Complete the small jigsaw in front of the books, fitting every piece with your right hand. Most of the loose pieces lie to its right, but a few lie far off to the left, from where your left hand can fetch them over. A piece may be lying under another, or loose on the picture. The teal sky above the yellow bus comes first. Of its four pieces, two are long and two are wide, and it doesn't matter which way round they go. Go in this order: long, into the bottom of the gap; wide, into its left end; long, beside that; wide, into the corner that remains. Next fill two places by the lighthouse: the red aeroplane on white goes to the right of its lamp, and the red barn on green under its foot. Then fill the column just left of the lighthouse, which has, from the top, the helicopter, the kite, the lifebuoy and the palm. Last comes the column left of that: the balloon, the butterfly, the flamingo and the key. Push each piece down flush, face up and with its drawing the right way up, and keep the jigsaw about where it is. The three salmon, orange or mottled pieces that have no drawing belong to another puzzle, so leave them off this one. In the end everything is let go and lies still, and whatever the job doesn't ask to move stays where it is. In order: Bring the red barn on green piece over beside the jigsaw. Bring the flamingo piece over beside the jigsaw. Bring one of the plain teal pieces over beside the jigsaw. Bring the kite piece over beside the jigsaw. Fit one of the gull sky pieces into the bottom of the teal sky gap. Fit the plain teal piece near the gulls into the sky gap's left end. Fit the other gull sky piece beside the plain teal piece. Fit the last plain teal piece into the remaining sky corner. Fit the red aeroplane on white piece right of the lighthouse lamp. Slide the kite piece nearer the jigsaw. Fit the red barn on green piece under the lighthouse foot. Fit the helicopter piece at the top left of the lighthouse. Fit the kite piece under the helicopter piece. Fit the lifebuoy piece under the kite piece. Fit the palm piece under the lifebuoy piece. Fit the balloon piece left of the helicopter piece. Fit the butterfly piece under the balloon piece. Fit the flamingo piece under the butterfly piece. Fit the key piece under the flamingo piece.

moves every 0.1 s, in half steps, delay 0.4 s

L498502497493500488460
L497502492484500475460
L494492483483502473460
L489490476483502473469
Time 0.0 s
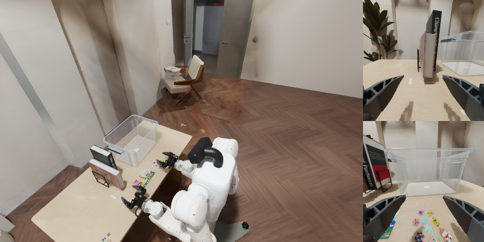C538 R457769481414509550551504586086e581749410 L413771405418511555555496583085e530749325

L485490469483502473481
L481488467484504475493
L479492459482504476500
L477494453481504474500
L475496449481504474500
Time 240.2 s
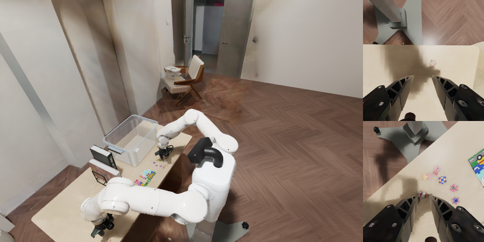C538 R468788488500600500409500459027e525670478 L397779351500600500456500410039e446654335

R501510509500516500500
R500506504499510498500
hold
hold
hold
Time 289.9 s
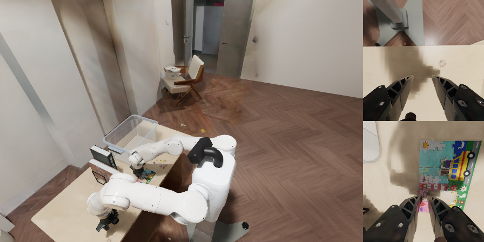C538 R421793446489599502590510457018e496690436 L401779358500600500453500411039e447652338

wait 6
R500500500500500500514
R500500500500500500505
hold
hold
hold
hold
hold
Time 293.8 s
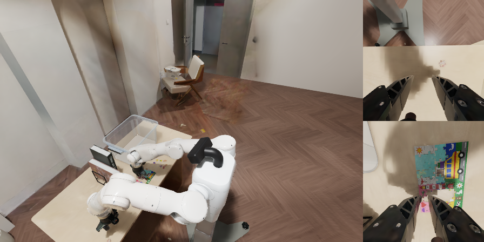C538 R422791447495600501582505443022e496696434 L401779358500600500453500411039e447652338

R510484444496538498500
R509486440497538499500
R513488438497538499500
R512492436497538499500
R510494434497536499500
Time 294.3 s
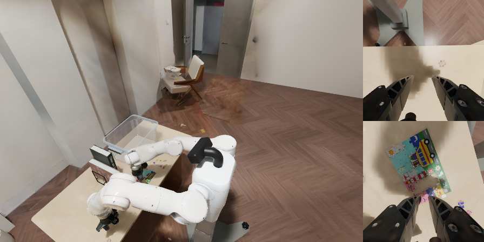C538 R424788438499600501556501417023e495690434 L401779358500600500453500411039e447652338

R508498441497536499500
R507502448500536500500
R506506446500538500500
R506506446499534498500
R504506465497520499500
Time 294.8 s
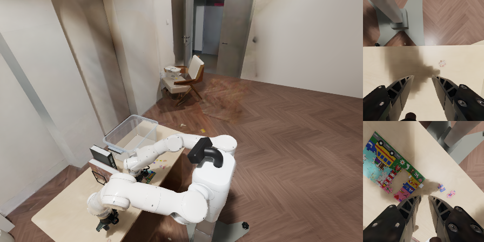C538 R427787423500600500522500403023e495684434 L401779358500600500453500411039e447652338

R500506474498520501500
R500506474500524500500
R501508468499522498500e502524499
R499504479498512501500e503520508
R501504478494514502500
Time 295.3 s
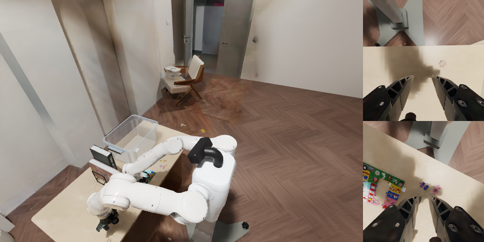C538 R428789414500600500493500400023e494685431 L401779358500600500453500411039e447652338

R501504483497520499500
R502506480499522498500
R500504481498516501500
R499506484498524501500
R499506487499536498500e504528500
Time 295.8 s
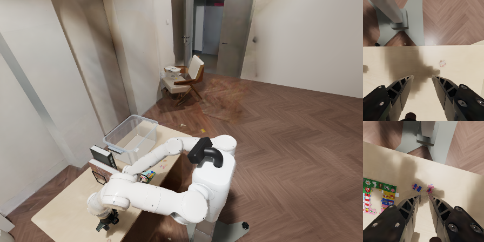C538 R428790410500600501476501403023e494688430 L401779358500600500453500411039e447652338

R499504487497522499500e504524502
R501502483493506500500
R500500496
R500498496
R500498496
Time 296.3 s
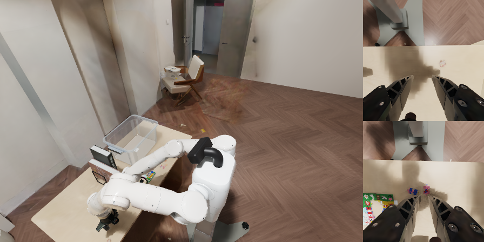C538 R428792408500600502455502411023e495692429 L401779358500600500453500411039e447652338

R498498494
R498498497
hold
hold
hold
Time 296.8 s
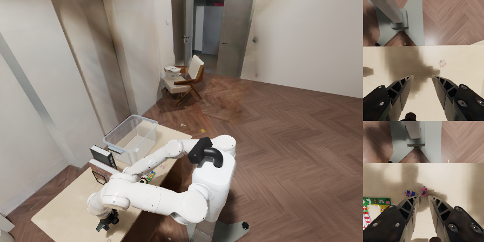C538 R428792407500600500453500412023e495693430 L401779358500600500453500411039e447652338

R500504500
R502508499
R503512501
R503514501
R502510503
R503506501
R501504502
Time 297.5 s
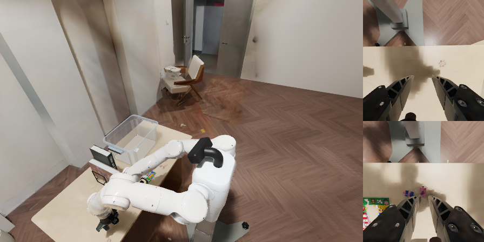C538 R428792406500600499453499412023e495693429 L401779358500600500453500411039e447652338

R503504501
R502504503
R502502503
hold
hold
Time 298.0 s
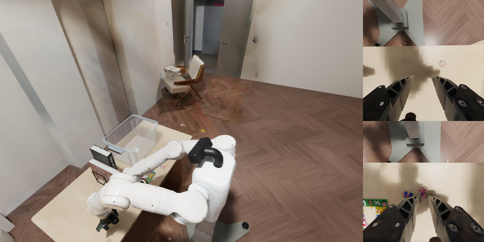C538 R428794406500600499453499412023e495694428 L401779358500600500453500411039e447652338

hold
R501502502
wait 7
R500500500500500500487
R500500500500500500487
R500500500500500500492
hold
hold
hold
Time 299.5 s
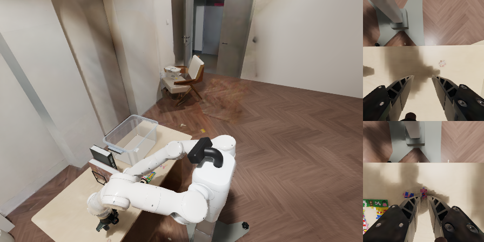C538 R428794407500600500453500411015e495694429 L401779358500600500453500411039e447652338

R500500500500500500507
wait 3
R499492498
R496484498
R494484499
R496488500
R496484517
R495478536
R491478558
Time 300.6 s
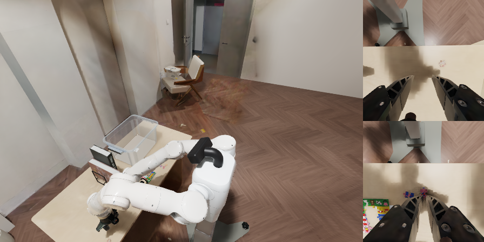C538 R428793407500600500454500411013e495694429 L401779358500600500453500411039e447652338

R491480565e508498542
R491484560e509502537
R494492554
R493496564499500503500
R492498576
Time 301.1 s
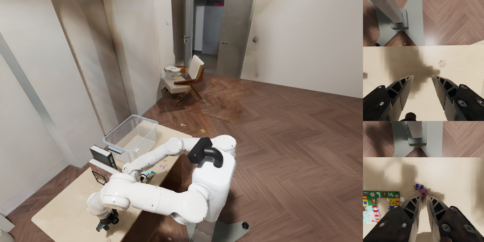C538 R428790413500600500454500411013e495691433 L401779358500600500453500411039e447652338

R496496550
R493502542502500503500
R495506544
R497506552502502503500
R498506542
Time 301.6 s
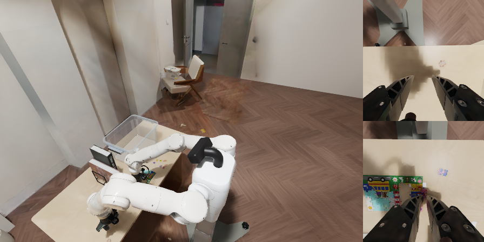C538 R426788431499600500454499411013e498692441 L401779358500600500453500411039e447652338

R499504524
R497504518499500503500
R497506518
R498506520
R498506515
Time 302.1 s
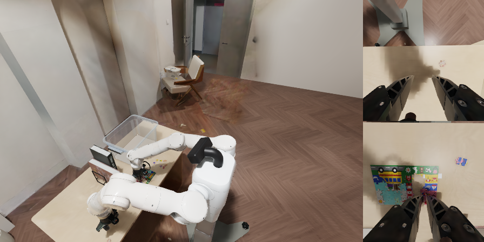C538 R425790441496600501454499411013e499693444 L401779358500600500453500411039e447652338

R499506513501500502500
R499504510
R500506507
R499508503
R499506498
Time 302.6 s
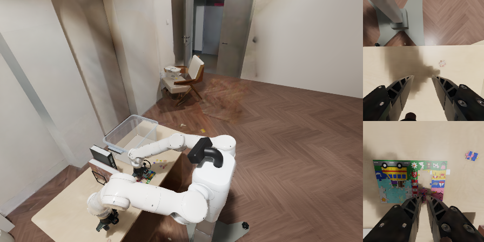C538 R424791445495600501454498411013e499694445 L401779358500600500453500411039e447652338

hold
hold
hold
hold
R500500500500498500514
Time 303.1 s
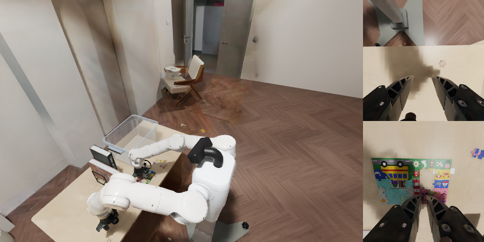C538 R425793446495600501454498411013e499695444 L401779358500600500453500411039e447652338

R500500500500498500505
hold
hold
hold
hold
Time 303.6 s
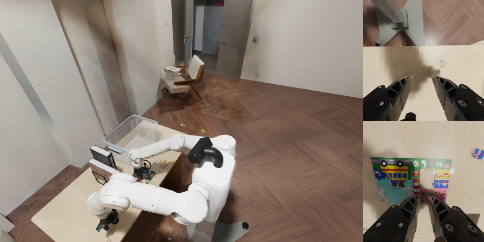C538 R424793446495600501454498411020e499695444 L401779358500600500453500411039e447652338

hold
R500498500
R499496498
R500496500500500500481
R498498501500502500481
R498500501500502500494
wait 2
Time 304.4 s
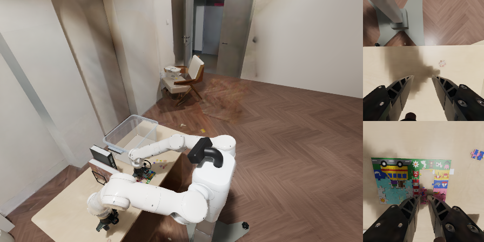C538 R424793446495600501455498411012e499695444 L401779358500600500453500411039e447652338

hold
R503504498
R505508497
R503506501
R501504502
hold
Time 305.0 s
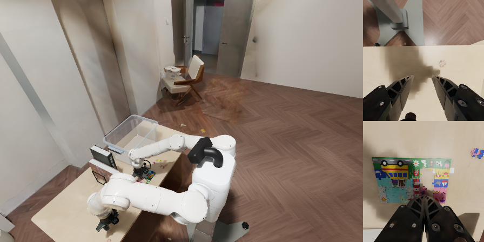C538 R424793446495600501454499411000e499695444 L401779358500600500453500411039e447652338

hold
R499500503
R499500503
hold
hold
hold
R499500503
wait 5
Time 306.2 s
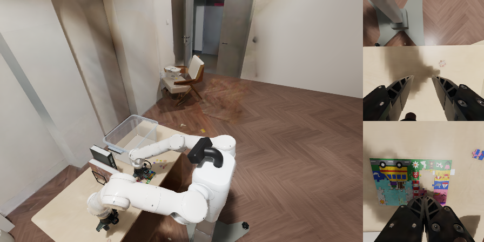C538 R425794446495600501454498411000e499696444 L401779358500600500453500411039e447652338

hold
R497492499500500496500
R496484500499500491500
R515478516498512494528
R539474535498522497528
R532472536499514498519
R531478530498512501500
R545484533498516501500
R550482549500518500500
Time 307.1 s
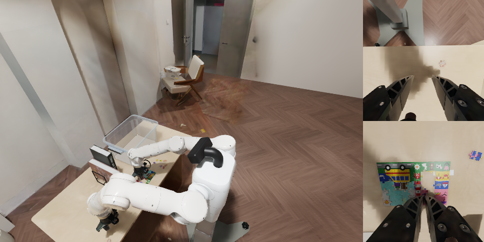C538 R427791448500600501449500414016e499696443 L401779358500600500453500411039e447652338

R548488543500516500500
R552494545500516500500
R557496549499518498500
R554502548500518500500
R549506544500516500500
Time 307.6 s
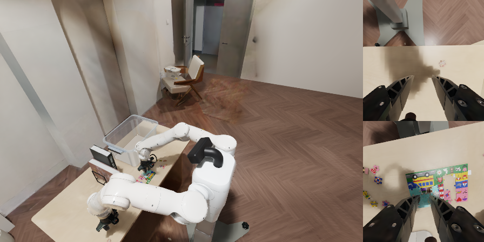C538 R438787458500600500438500422027e508686462 L401779358500600500453500411039e447652338

R542508537500514500500
R529504527500512500500
R522506519500510500500
R518506517500510500500
R519506514498508501500
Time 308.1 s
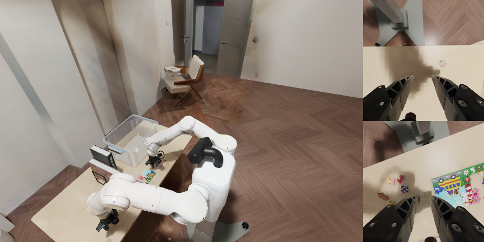C538 R451789469500600500427500432027e518682473 L401779358500600500453500411039e447652338

R516506511498506501500
R514506510500506500500
R510506508
R510508508500506500500
R511506510500506500500
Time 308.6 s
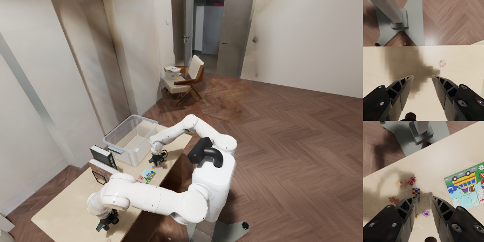C538 R457790474500600500421500438027e522682477 L401779358500600500453500411039e447652338

R511504507
R507502503
hold
hold
hold
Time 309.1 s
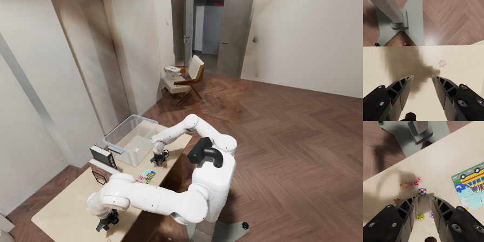C538 R459792477500600500419500442027e524683478 L401779358500600500453500411039e447652338

R500504500
R501510497
R502512499
R500510500
R498506501
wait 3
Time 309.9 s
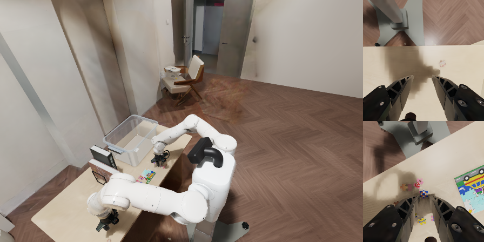C538 R460794477500600500419500442027e524683479 L401779358500600500453500411039e447652338

hold
hold
R500502500500502500487
R500502500500502500487
R501500497500500500492
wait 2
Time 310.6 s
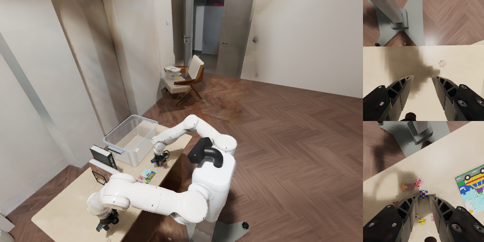C538 R460794477500600500418500442025e524684478 L401779358500600500453500411039e447652338

hold
R501502497497500499506
hold
hold
hold
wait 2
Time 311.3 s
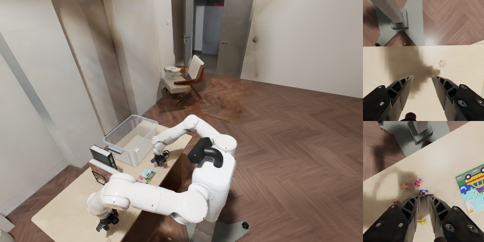C538 R460794477500600500418500442018e524684478 L401779358500600500453500411039e447652338

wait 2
R499492498
R497484499
R495474489500484500500
R492466479501466502500
R484462460501460502500
R478462450500460500500
R467466440498462501500
R460470440499466503500
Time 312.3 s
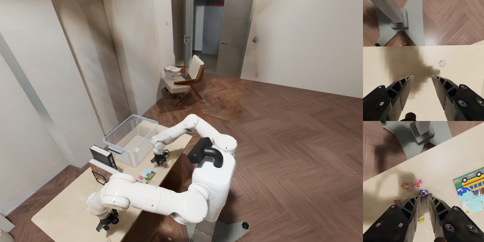C538 R460791475500600500423500436018e524682478 L401779358500600500453500411039e447652338

R466478453501474502500
R482486478501460502500
R492492498501440502500
R497494502500434500500
R497494499498434501500
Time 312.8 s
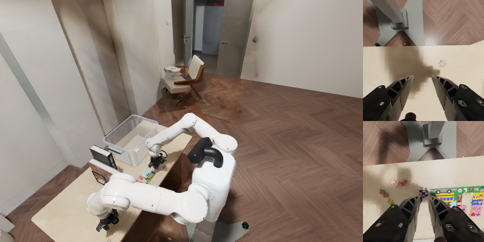C538 R454785462501600500448500414018e520678475 L401779358500600500453500411039e447652338

R499498498497436499500
R501498497497436499500e492480491
R499498498500436500500e481462481
R501494509504432500500
R483494485502448499500
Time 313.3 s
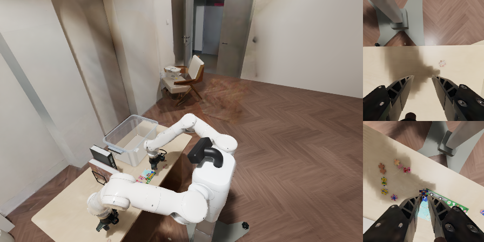C538 R452784461500600501497501400018e519679474 L401779358500600500453500411039e447652338

R461494461502466499500
R454494458501476502500e451482441
R452502462501476502500e452490436
R449508471506470501500
R452512469504474502500
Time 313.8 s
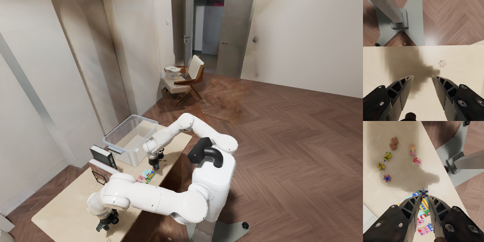C538 R450784457501600499554499416018e513673468 L401779358500600500453500411039e447652338

R461518472503478501500
R463518479500478500500
R465516482500480500500
R472512489503486501500
R479512492501484502500
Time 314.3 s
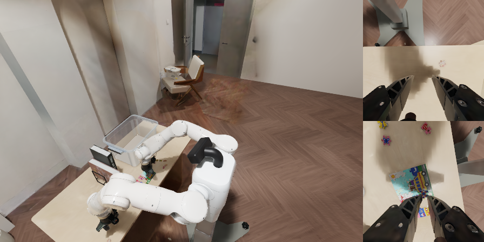C538 R440786447500600499571500430018e503674455 L401779358500600500453500411039e447652338

R482512495501482502500
R486510500501486502500
R486508497500488500500
R487508499500490500500
R488506500501492502500
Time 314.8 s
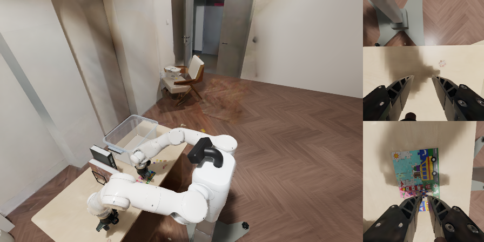C538 R432790442500600499584499445018e498682445 L401779358500600500453500411039e447652338

R494506502
R497508502
R498506501
hold
R497498502
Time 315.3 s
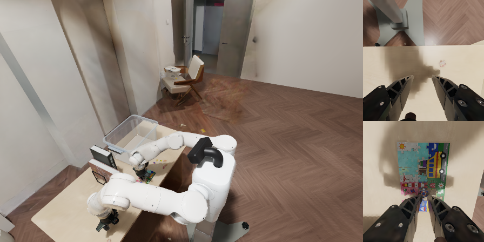C538 R430792441500600499589500454018e497687442 L401779358500600500453500411039e447652338

R497498502
hold
hold
hold
hold
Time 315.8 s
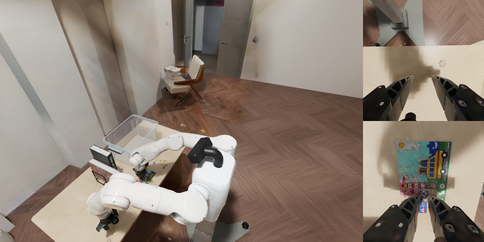C538 R430793441500600499589500454018e497688441 L401779358500600500453500411039e447652338

R499500503
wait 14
R500500500502502499514
R500500500502502499505
hold
hold
hold
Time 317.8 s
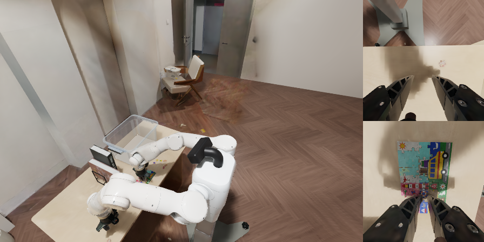C538 R430793442500600500589500454020e497688441 L401779358500600500453500411039e447652338

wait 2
R502498506
R500496512
R500496512500500500476
R497494507500500500476
R498496504500500500490
R497498502
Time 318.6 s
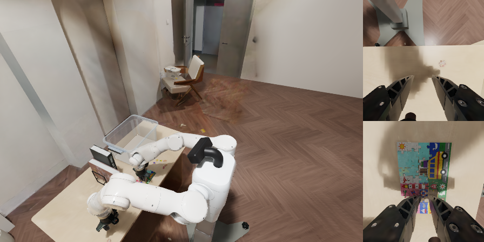C538 R430793442500600500588500453023e497688441 L401779358500600500453500411039e447652338

hold
hold
R503504501
R504508500
R503506501
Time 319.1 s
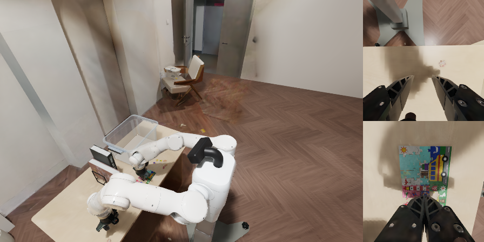C538 R430793443501600500588500453000e497688441 L401779358500600500453500411039e447652338

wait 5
R500494500
R498486501
R495488496
R494494490
R494500483
R495500482
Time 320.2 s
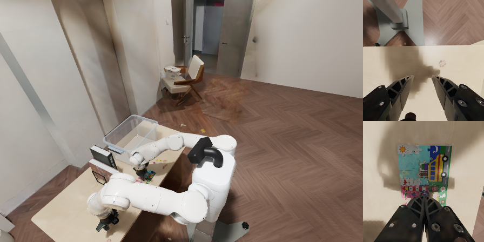C538 R430794443500600500589500454000e497688442 L401779358500600500453500411039e447652338

R497500488
R497498495
R498498497
R497498495
R497498495
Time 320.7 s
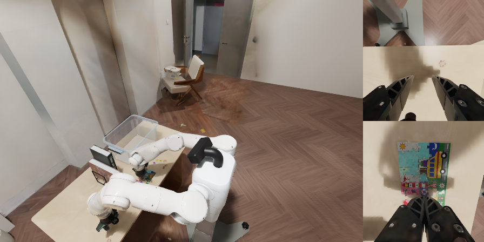C538 R430793441501600501589500454000e497688440 L401779358500600500453500411039e447652338

R498498497
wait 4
R508500502
R515502502
R518502503
R515500502
R515500502
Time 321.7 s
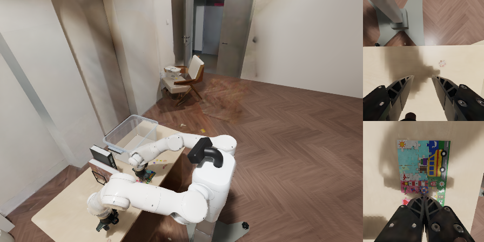C538 R429793440501600500588500453000e497688440 L401779358500600500453500411039e447652338

R514500503
R508502502
R501504502
R501506502
R503506501
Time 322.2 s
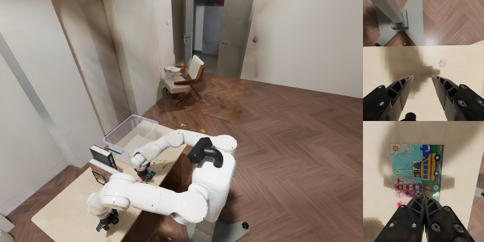C538 R433793441500600500589500453000e498684444 L401779358500600500453500411039e447652338

R503504501
R503504501
R503504501
hold
hold
